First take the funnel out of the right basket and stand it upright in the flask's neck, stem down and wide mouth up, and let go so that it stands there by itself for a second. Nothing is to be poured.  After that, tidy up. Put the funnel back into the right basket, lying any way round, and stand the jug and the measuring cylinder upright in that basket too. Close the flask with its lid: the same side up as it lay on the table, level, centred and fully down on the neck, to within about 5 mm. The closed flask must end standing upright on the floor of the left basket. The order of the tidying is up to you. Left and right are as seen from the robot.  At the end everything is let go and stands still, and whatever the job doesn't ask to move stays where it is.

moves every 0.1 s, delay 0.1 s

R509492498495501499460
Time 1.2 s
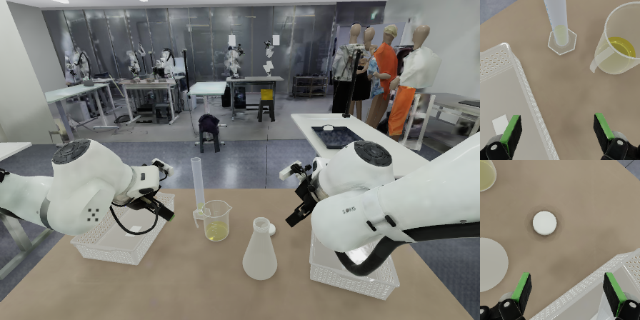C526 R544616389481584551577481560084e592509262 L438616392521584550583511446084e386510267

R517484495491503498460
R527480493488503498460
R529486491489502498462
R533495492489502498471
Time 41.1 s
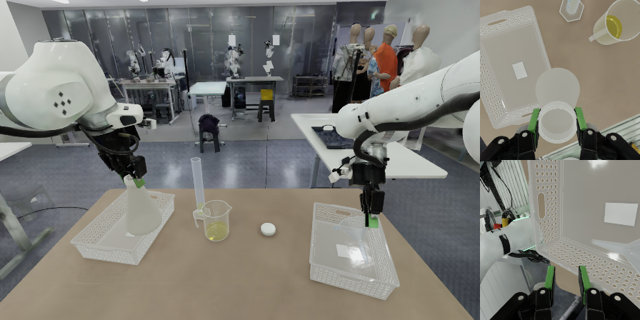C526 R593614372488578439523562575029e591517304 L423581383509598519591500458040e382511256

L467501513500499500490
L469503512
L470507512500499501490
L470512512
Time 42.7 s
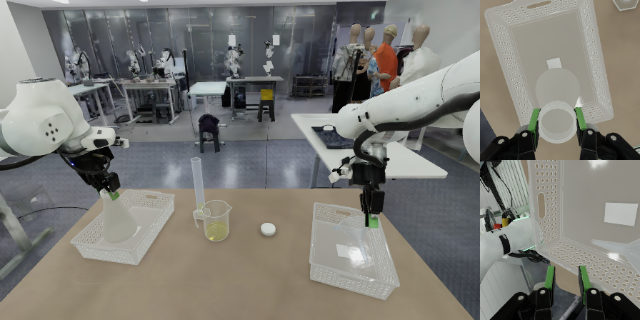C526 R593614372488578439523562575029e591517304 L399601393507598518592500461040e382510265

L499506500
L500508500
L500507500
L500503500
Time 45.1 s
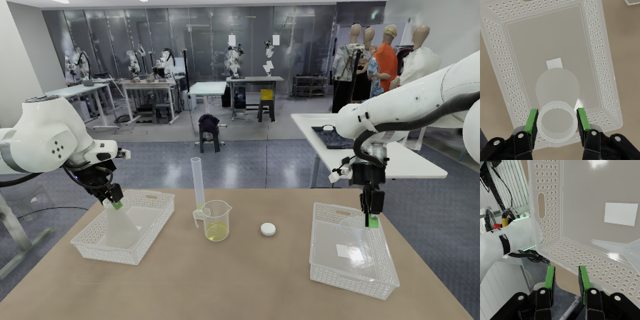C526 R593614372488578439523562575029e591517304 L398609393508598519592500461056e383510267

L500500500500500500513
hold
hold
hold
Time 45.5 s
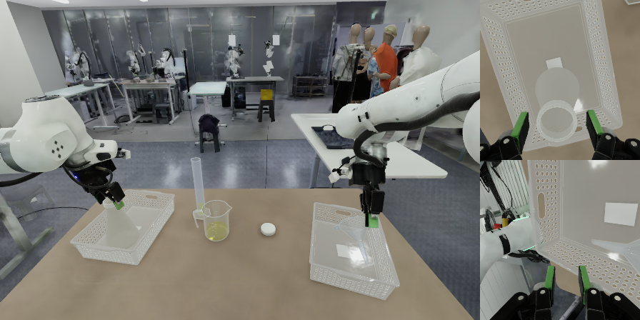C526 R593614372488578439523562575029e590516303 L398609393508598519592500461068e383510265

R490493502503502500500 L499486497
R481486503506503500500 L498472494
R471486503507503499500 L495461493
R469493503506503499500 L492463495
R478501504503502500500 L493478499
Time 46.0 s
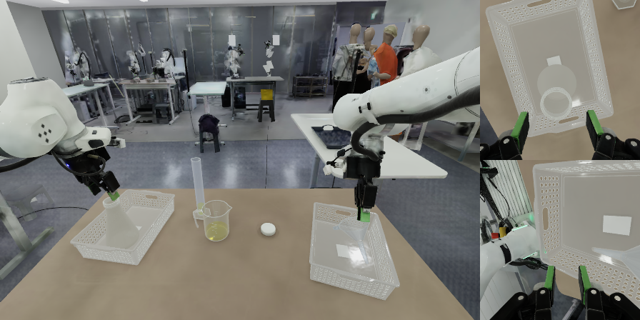C526 R582609373487583447527555579029e590514298 L397596391508598519592500461068e382510261

R478501504504503500500 L484494502
R472498505505504499500 L472505504
R462498505507503499500 L464508506
R462500504506503499500 L468508506
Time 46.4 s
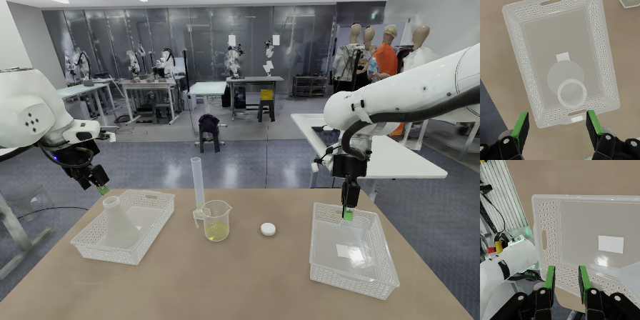C526 R571609375486587453531549582029e589513295 L387595392508598519592500462068e381510261

R467502505506504500500 L484505504
R467502505505503500500 L494502502
R465501505506503499500
R465501505506503499500
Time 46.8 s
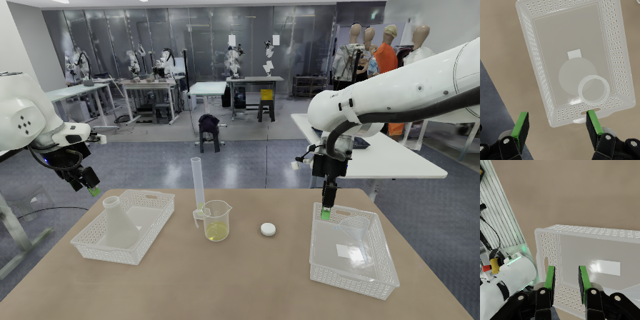C526 R556609378484591461535542584029e587512291 L383597393508598519592500461068e381510263

R466502505506503499500
R466502505505503500500
R465502506505503500500
R465502506505503499500
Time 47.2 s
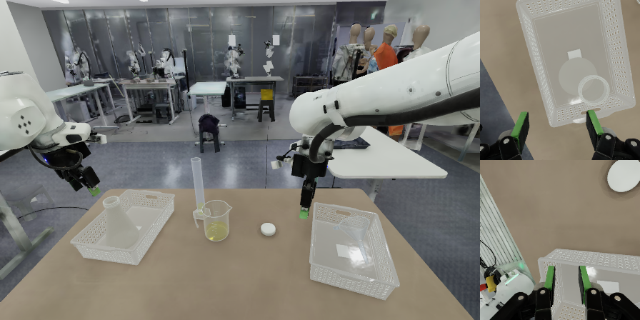C526 R542610380484594470539534586029e584512290 L383597393508598519592500461068e381510263

R465502506506503499500
R464503506506503499500
R466503506505504499500
R466503506505503499500
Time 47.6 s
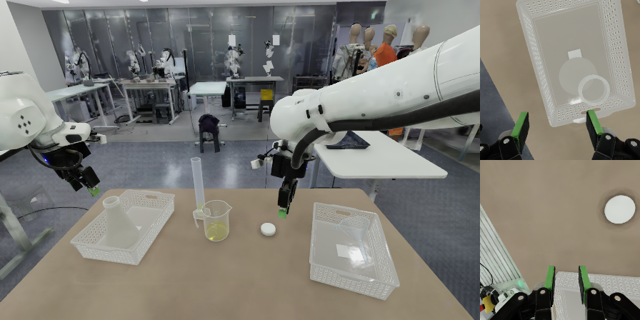C526 R527610382484596479544526586029e582512290 L383597393508598519592500461068e381510263

R466502508505503499500
R466502507506503499500
R466502507506503499500
R465503507506503499500
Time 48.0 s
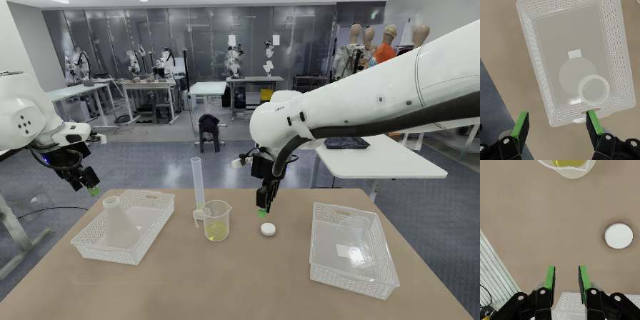C526 R513611384484598488547518586029e578513291 L383597393508598519592500461068e381510263

R465503507505503499500
R466503508505503499500
R466502508505503499500
R466502507506503498500
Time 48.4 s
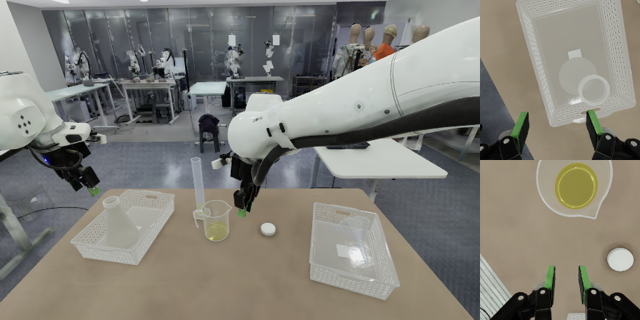C526 R498612387484599496551511585029e574515294 L383597393508598519592500461068e381510263

R465502507506503498500
R466502507505503499500
R480502506503502500500
R484502506503502499500
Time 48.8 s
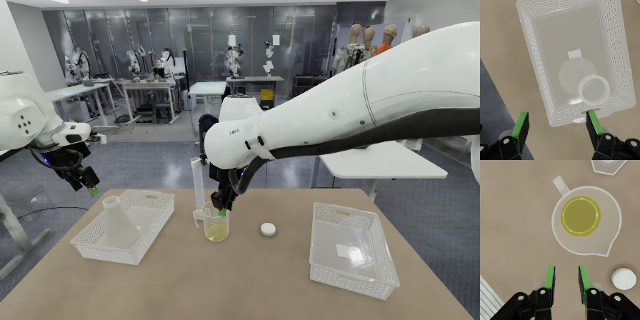C526 R485612389486599504555504584029e569517297 L383597393508598519592500461068e381510263

R483501505503502499500
R478501503503501499500
R486502504
R491501505502501499500
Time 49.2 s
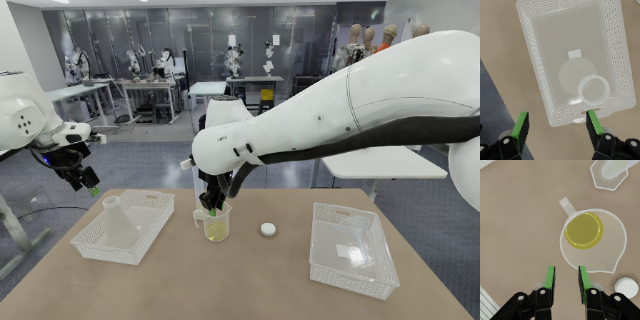C526 R479612390486599508556501583029e566519299 L383597393508598519592500461068e381510263

R491501504
R489502502502501499500
R492502503
R493501503501501500500
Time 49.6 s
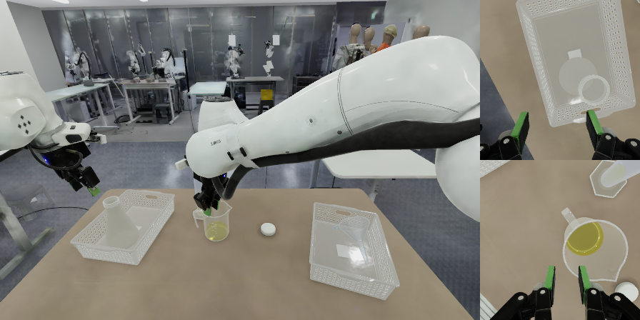C526 R476613391487599510557499582029e565520300 L383597393508598519592500461068e381510263

R493501502501501500500
R492501503
R494501502
R497501502
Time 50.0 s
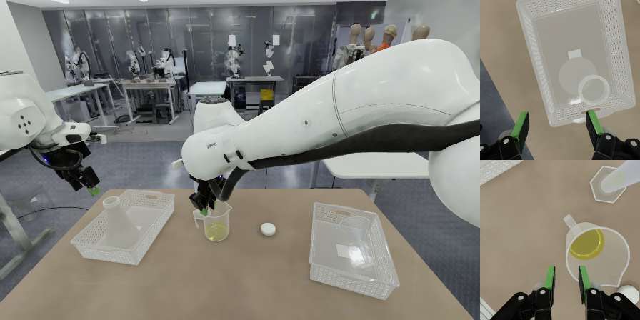C526 R473613391487598511558498582029e563521300 L383597393508598519592500461068e381510263

hold
hold
hold
hold
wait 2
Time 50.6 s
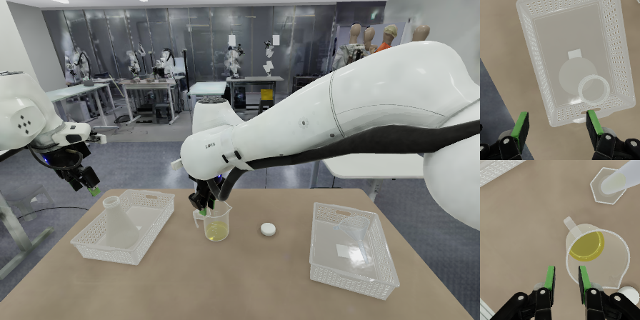C526 R473613391487599511558498582029e563521301 L383597393508598519592500461068e381510263

hold
R499509502
R498516503
R498518503501500500500
R498514502
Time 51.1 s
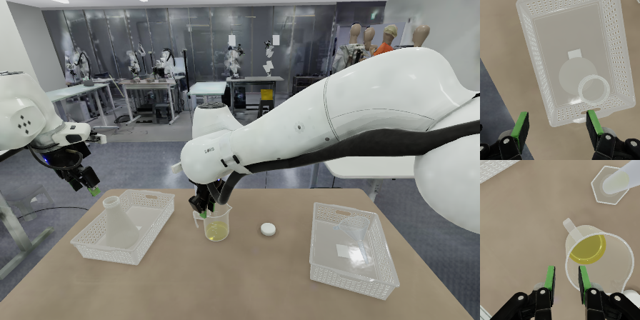C526 R472619392488599511558498582029e562522302 L383597393508598519592500461068e381510263

R499508500
R499508501500499500500
R500508502
R499508502
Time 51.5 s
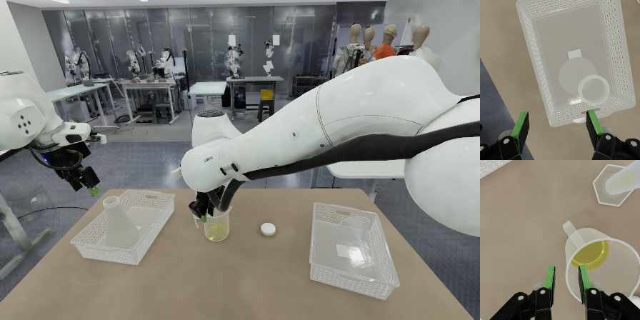C526 R472622392488599511557498582029e561523304 L383597393508598519592500461068e381510263

R499507501
R499507501
R500504501
hold
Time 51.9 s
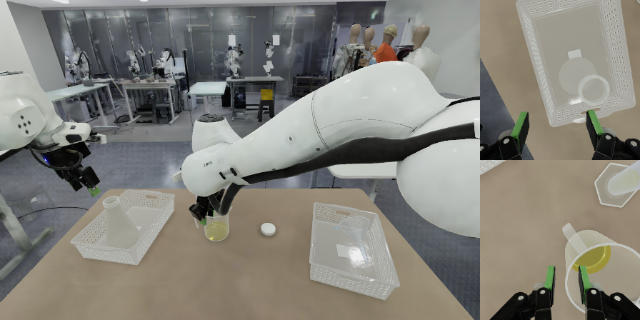C526 R472624393488599511557498582029e560524304 L383597393508598519592500461068e381510263

hold
hold
hold
R500500499500499500472
R500500499500499500472
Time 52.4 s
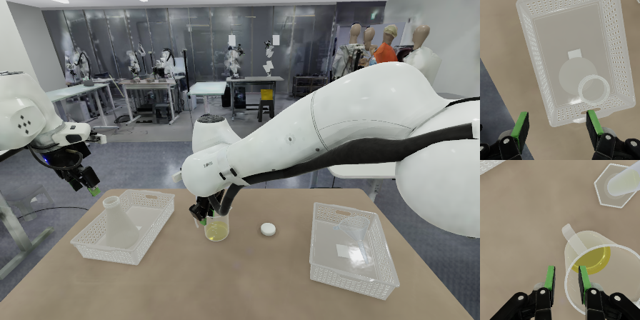C526 R472624393488599512557497582025e560524305 L383597393508598519592500461068e381510263

R500500499500500500476
R500499500500500500485
R500499500500500500495
hold
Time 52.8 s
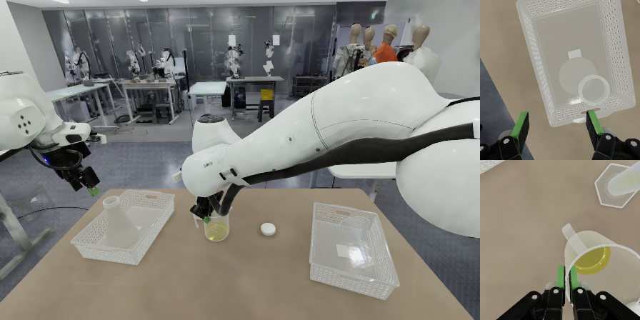C526 R472624393488599511557497582005e560524304 L383597393508598519592500461068e381510263

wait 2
R502484499
R504468498
R515463493
R525473489
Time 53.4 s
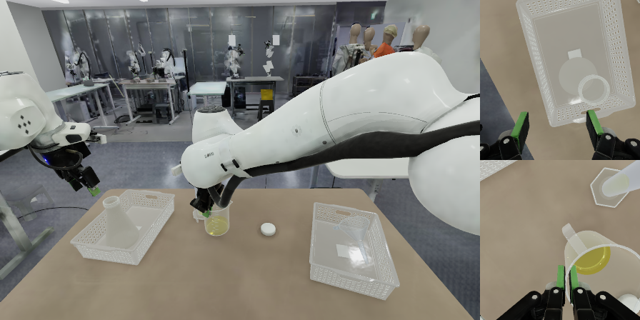C526 R474613392488599512556497583005e564521301 L383597393508598519592500461068e381510263

R531489488
R531493488
R530494486
R531494486
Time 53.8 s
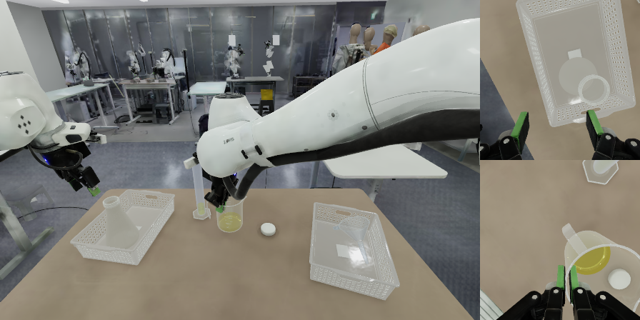C526 R487609387488599511556497583005e571515292 L383597393508598519592500461068e381510263

R531493487
R531493488
R531493487
R531494487
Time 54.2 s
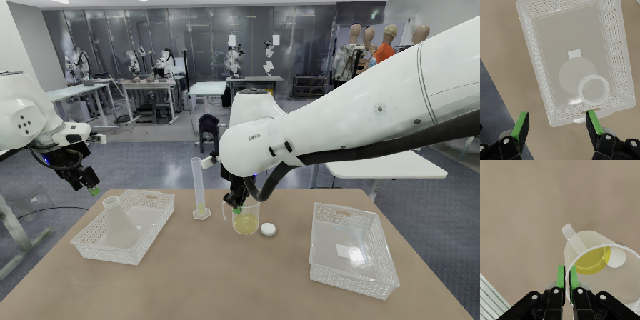C526 R500606382488599511556497583005e579511283 L383597393508598519592500461068e381510263

R530493487
R530493487
R531493487
R532493487500499501496
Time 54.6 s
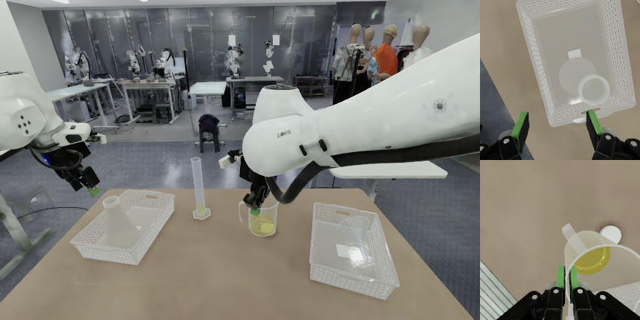C526 R513603376488599512556497583005e586509273 L383597393508598519592500461068e381510263

R531493487
R530493486
R530493486
R531493487
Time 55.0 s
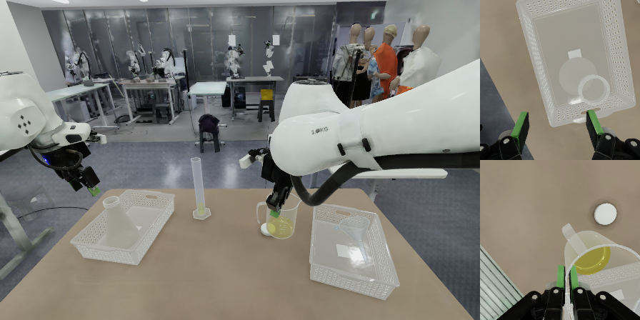C526 R526600371488599512556497583005e593509263 L383597393508598519592500461068e381510263

R531493488
R531493487
R531494487
R532495487
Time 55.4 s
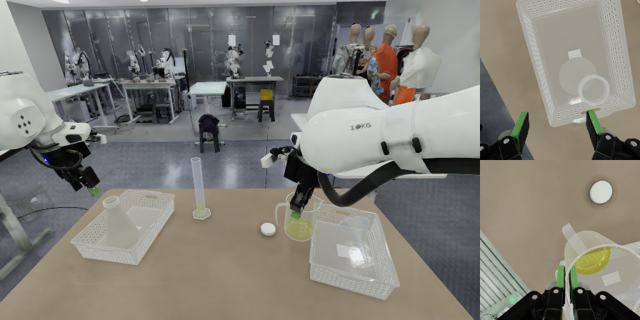C526 R541597365487599512556497583005e600511251 L383597393508598519592500461068e381510263

R532496487
R532497487
R532500487
R531502488
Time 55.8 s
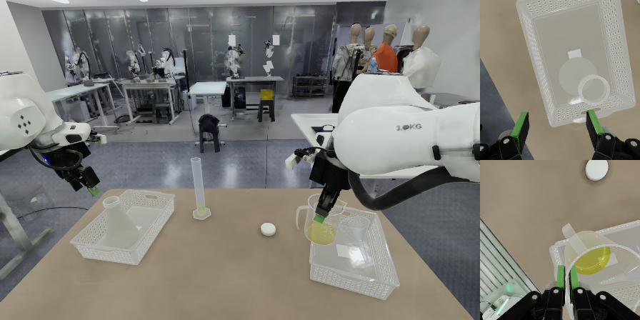C526 R552597360487599512556497583005e605514243 L383597393508598519592500461068e381510263

R530507488
R530509488500499500496
R528517489
R524521490
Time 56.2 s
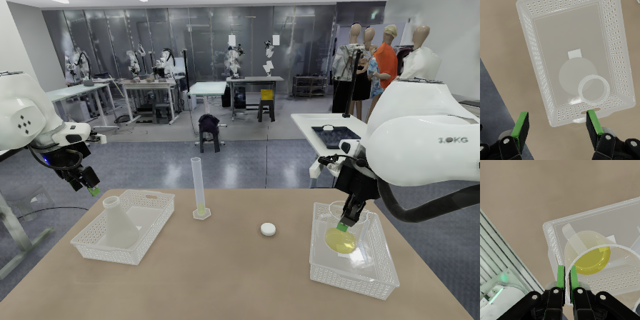C526 R565601355488599511555497583005e608517235 L383597393508598519592500461068e381510263

R512514496
R507514498
R505515499
R507521498
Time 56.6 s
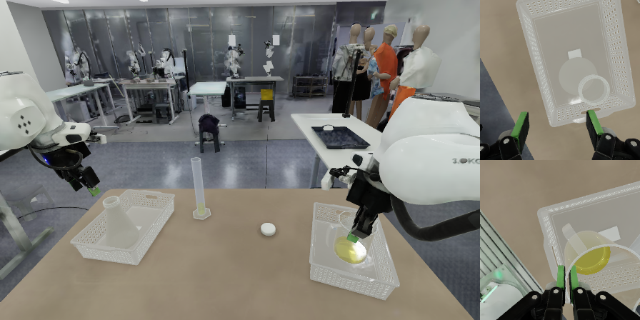C526 R569608353488599511555498583005e609519233 L383597393508598519592500461068e381510263

R504512501
R501508501
R500509502
R500512502
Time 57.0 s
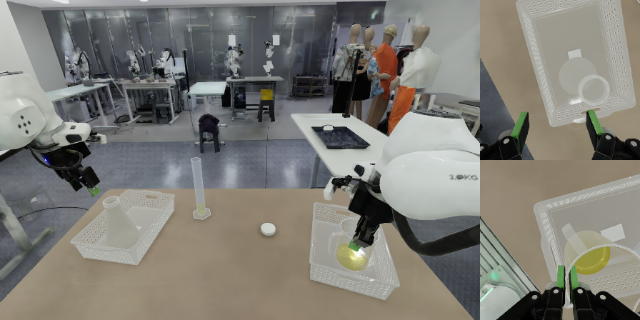C526 R570613353488599511555497583005e609519233 L383597393508598519592500461068e381510263

R500509502
R500506501
R500506501
R501508502
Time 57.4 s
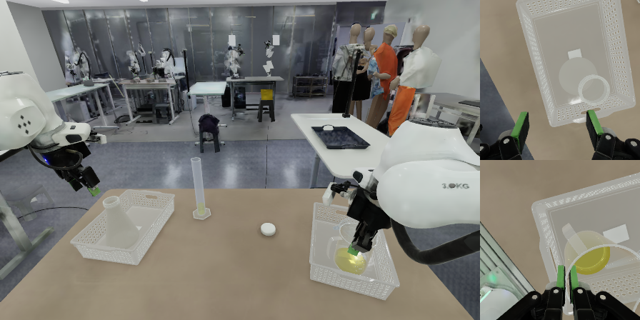C526 R571616353488599511555497583005e608518234 L383597393508598519592500461068e381510263

R501507502
R500504502
hold
hold
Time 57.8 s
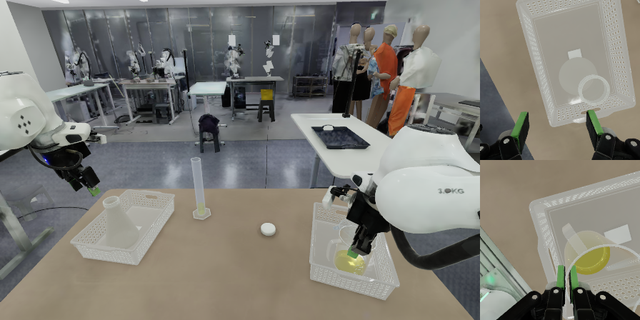C526 R571618353487599512555497583005e608518235 L383597393508598519592500461068e381510263

hold
R499504501
R499507501
R499509501
R500508501
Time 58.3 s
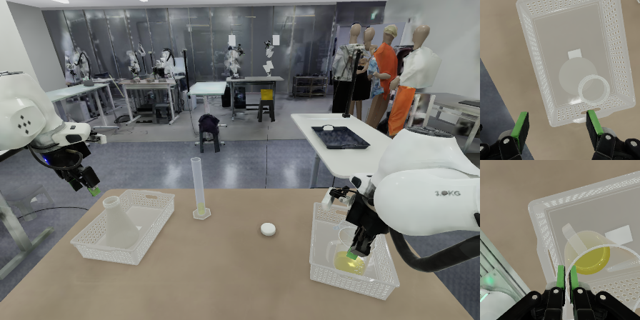C526 R571620353488599512555497583005e608517236 L383597393508598519592500461068e381510263

R500507501
R499508501
R499506501
R499503501
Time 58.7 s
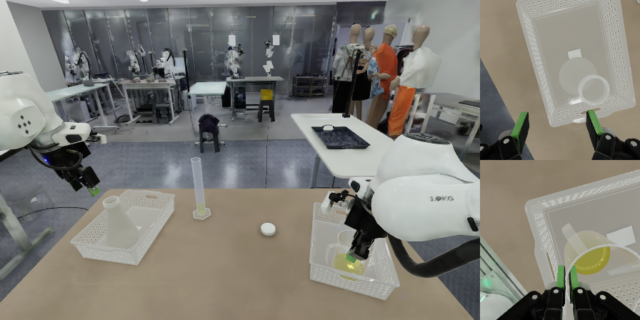C526 R571623353488599512555497583005e607516238 L383597393508598519592500461068e381510263

hold
hold
hold
R499500500500500500524
R499500500500500500524
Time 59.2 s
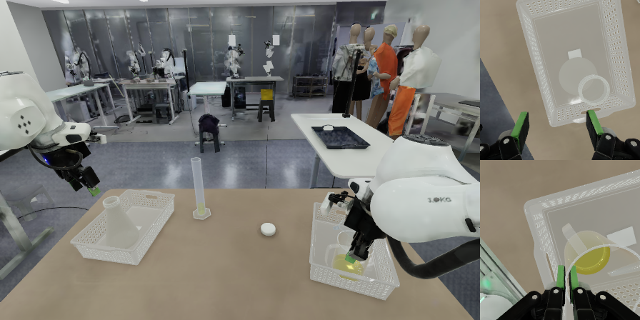C526 R571623353487599512555497583007e607516238 L383597393508598519592500461068e381510263

R500500500500500500522
R500500500500500500513
hold
hold
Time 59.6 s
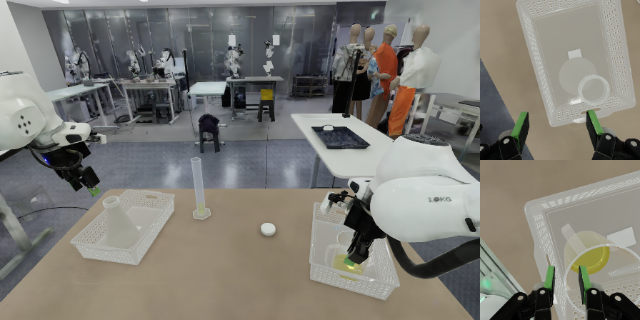C526 R570623354487599512555497583029e607516237 L383597393508598519592500461068e381510262

hold
R502485498 L509492503503500498500
R504470496 L518483506507500497500
R510461495 L529483508509501496500
R515465495 L531490509508501496500
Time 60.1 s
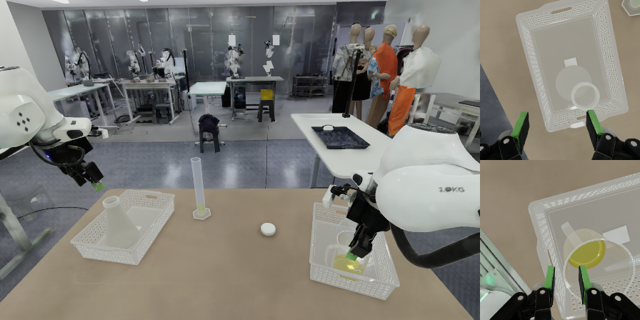C526 R573611352487598512555497583029e609519233 L391591396512595528592500461068e380511260

R524482498 L533496511507500496500
R532493499 L533496512507500497500
R537501499 L533495511507500497500
R535500499 L533496511507500496500
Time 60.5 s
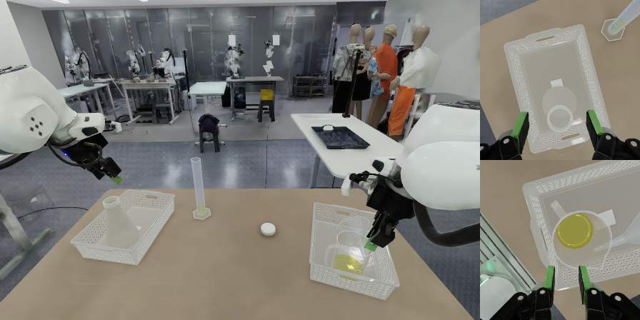C526 R584608352487599512555497583029e609521228 L403589400515592537592500460068e380511259

R533500499 L532497511507500496500
R534500499 L533498511507500497500
R535501499 L534499511507500497500
R535501499 L533498512507501497500
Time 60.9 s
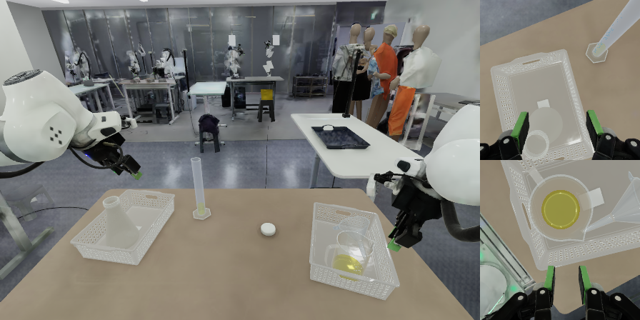C526 R598609352487598512555497583029e608522226 L417587404520586546592500460068e381511260

R535501499 L533498512507501496500
R535502499 L532498512506500496500
R534502500 L533499512506500497500
R534502500 L533498512507500497500
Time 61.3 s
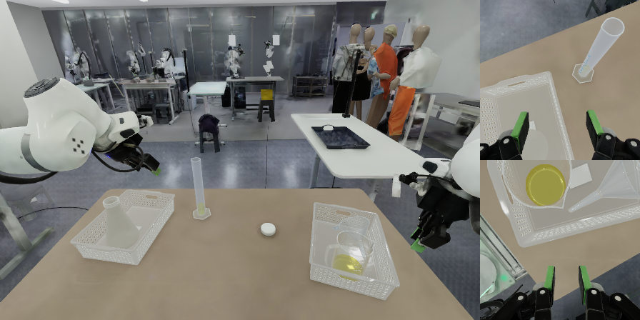C526 R612609352487598512555497583029e607522227 L431586409524581554591500459068e383510264

R535502500 L533498512507500497500
R535502499 L532498512507500497500
R521501500 L519500508504500498500
R516501500 L517499507503500498500
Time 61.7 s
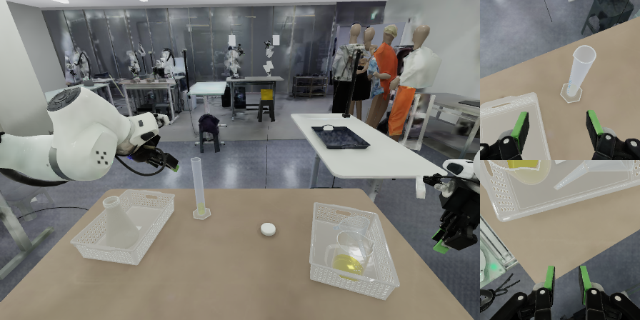C526 R624610352487598512555497583029e607521229 L443585413528574561591500459068e387510269

R516501500 L516499507503500499500
R521501500 L521498508504500498500
R514500500 L513502506
R504501500 L507500506502500500500
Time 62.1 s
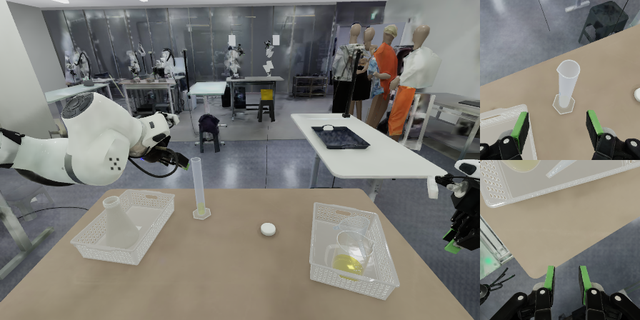C526 R630610352487598512555497583029e608520230 L449585415530571564591499459068e389510272

L508498504502500500500
L510499505
L507502505502500499500
L506500505
